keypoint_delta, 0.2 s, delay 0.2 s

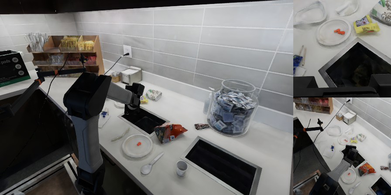R -101 512 708, -19 62 76, 98 15 12, 33. Camera 575, -1 49 87, 100 2 0

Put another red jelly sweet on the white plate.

R500469602430484456430487502
